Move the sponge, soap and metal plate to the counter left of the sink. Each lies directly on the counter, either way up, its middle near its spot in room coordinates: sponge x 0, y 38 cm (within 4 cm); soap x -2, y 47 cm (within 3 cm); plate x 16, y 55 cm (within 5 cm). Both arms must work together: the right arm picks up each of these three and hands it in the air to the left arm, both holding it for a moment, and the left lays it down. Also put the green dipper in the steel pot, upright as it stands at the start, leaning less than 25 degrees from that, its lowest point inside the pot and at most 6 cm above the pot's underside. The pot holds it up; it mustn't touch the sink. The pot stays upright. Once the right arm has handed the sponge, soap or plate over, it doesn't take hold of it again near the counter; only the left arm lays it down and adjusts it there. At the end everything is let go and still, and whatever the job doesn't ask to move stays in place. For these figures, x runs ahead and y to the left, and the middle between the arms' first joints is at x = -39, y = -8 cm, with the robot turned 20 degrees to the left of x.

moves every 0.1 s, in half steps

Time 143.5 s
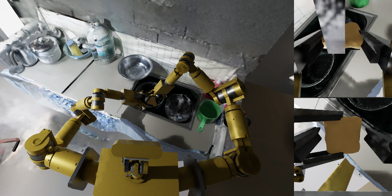C557 R506740397464593507592535520072e597684370 L508740396572565524518516403055e394729377

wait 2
R504488498
R510478497
R510472499
R510472499
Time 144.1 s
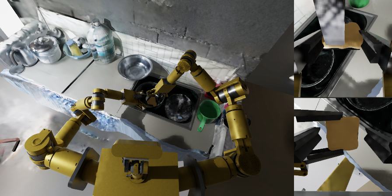C557 R508736397464593507592534519072e597682369 L508740396572565524518516403055e394729377

R510472499500500500481
R510474499500500500481
R504484500502500500487
R502494502
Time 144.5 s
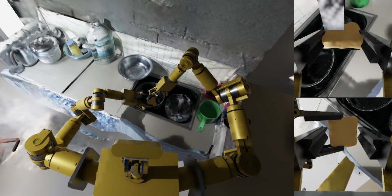C557 R509732396464593507592534519052e598679369 L508740396572565524518516403055e394729377

hold
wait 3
L498502502e498504498
L488510509496502498490e488516495
L475522517492502496490e473534489
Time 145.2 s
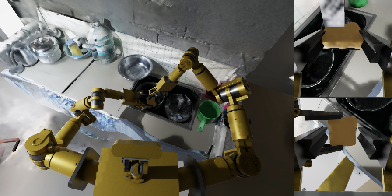C557 R510732397464593507592534519052e598679369 L507741397573564522517514403055e392731376

L460534530488500493490e461552480
L446546537485502491490e448566471
L428560544483500489490e438572463
L415568551483496487490e431576452
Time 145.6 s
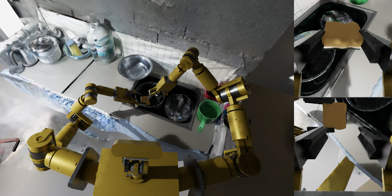C557 R510732397464593507592534519052e598679369 L495750405578560515516505401055e381744369

L399574554485494487490e427574444
L385580554487492487490e422572434
L371584555491490486490e420566426
L361586550493488488490e419558420
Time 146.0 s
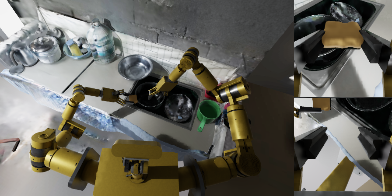C557 R510732397464593507592534519052e598679369 L471765416584552515520497402055e366758356

L354584544495484490490e421548418
L354576538500482492490e425538418
L359570530504484496490e434526424
L369560521504486498490e442518433
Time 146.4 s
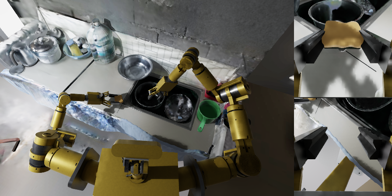C557 R510732397464593507592534519052e598679369 L443779424584547525530499404055e352765341

L389548514502486498490e453510445
L416534511502490500490e466506458
L450522505502494500490e481502475
L480508501e491502488
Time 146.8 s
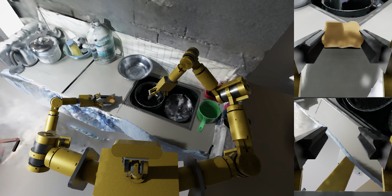C557 R510732397464593507592534519052e598679369 L429784426583546531535500406055e345767333

L494504498
hold
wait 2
L500512500
L500524500
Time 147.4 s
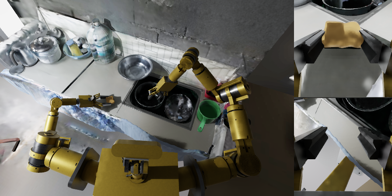C557 R510732397464593507592534519052e598679369 L427786426583546532535501407055e345767332

L500528498
L502528498
L502518500
L500506500498500500524
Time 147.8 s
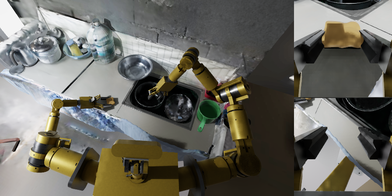C557 R510732397464593507592534519052e598679369 L428791426583546532535500407055e346768331

L500500500500500500524
L500500500500500500521
L500500500500500500505
hold
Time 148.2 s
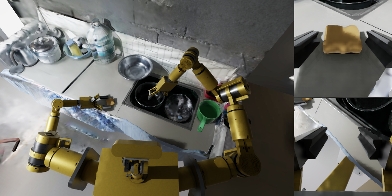C557 R510732397464593507592534519052e598679369 L427791426583546532535500407077e346768331

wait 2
L494490498
L490480495
L488476495
L486476497
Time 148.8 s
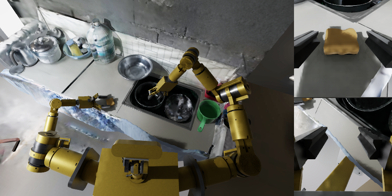C557 R510732397464593507592534519052e598679369 L426788425583546531535500406077e345767331

L484476497
L484476497
L484476497500500502461
L486474497500500500461
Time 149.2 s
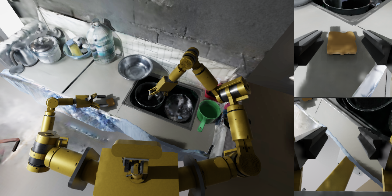C557 R510732397464593507592534519052e598679369 L423783424583546531535500406066e342766332

L492484498500500500472
L496496500500500500491
hold
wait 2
R517534513498502496500e506514504
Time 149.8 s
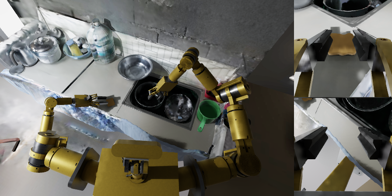C557 R510733397464593507592534519052e599681369 L422781423583546531535500406036e341765332

R567624544491504484500e519550511
R636730563482504469500e535590514
R699796547475504455500e547614509
R635690517482504471500e528574504
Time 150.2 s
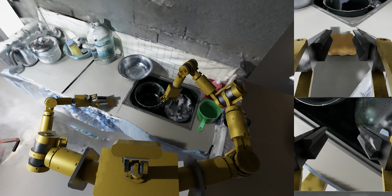C557 R538776407486599497598515515052e605696371 L422781423583546531535500406036e341765332

R646678492482502473500e534570498
R689704479482496465500e542580492
R667664469482500469500e534566492
R567566480491500488500e514528495
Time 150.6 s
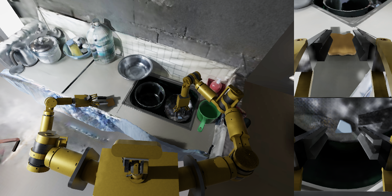C557 R568808405505599487599497515052e611708370 L422781423583546531535500406036e341765332

R514514493
hold
hold
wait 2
R500520498e500510498
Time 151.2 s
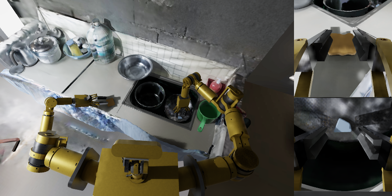C557 R569809404505599487599497516052e612709370 L422781423583546531535500406036e341765332

R501556490500498500500e504530494
R505564484e506534494
R503534486e506520496
R502510494
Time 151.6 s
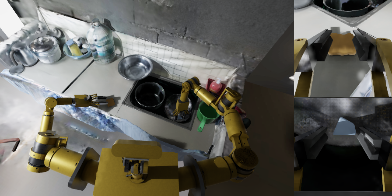C557 R568819402505599486598498517052e612714369 L422781423583546531535500406036e341765332

hold
hold
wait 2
R502500500500498500495
R500500500500498500495
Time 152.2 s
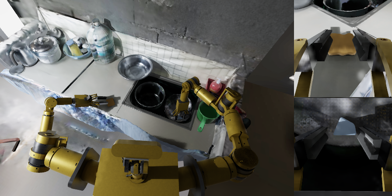C557 R568819402505599486598498517052e612714369 L422781423583546531535500406036e341765332

R500500500500500500495
R500500500500500500492
R500500500500500500495
R500500500500500500492
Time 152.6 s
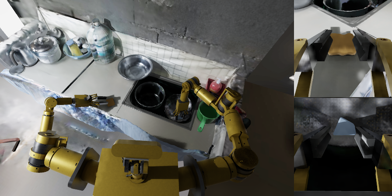C557 R568819402505599486598498518042e612714369 L422781423583546531535500406036e341765332

R500500500500500500492
R500500500500500500492
R500500500500500500492
R500500500500500500492
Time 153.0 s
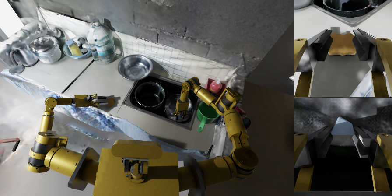C557 R568819402505599486598498518035e612714369 L422781423583546531535500406036e341765332

R500500500500500500495
R500500500500500500495
R500488500500500500506
R500476500
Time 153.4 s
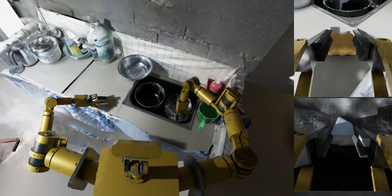C557 R569818401505599486598497518035e612714369 L422781423583546531535500406036e341765332

R500472504
R500472504
R498470502
R498470504
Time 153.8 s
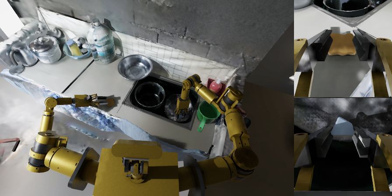C557 R569812402505599486598497518035e613711369 L422781423583546531535500406036e341765332

R498472504
R498472504
R500484502
R500494502
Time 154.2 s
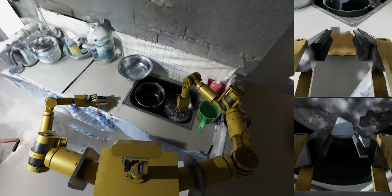C557 R569808402505599487598497518035e613708370 L422781423583546531535500406036e341765332

hold
hold
R460472504504486504500e486490503
R362400508517454515500e448462509
R259314493532418526500e408426507
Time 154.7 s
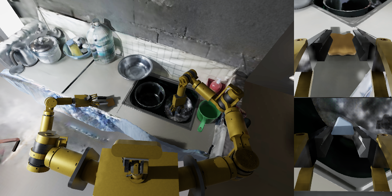C557 R551794403500600495592502539035e607703370 L422781423583546531535500406036e341765332

R335366491523444519500e434446504
R330344465531436516500e424436494
R288286426545406518500e397410484
R350348440533438512500e425434484
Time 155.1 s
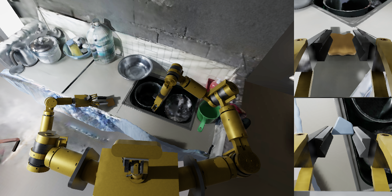C557 R513758393484598515558497581035e590689369 L422781423583546531535500406036e341765332

R396386440529454508500e443448481
R417402441526456505500e451456483
R450442463514476503500e469472488
R487488491502494502500
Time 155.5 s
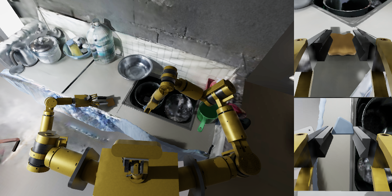C557 R500743384477594524539487591035e582682367 L422781423583546531535500406036e341765332

hold
hold
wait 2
L508496498498500498500e502500502
L528488494492502494500e505498512
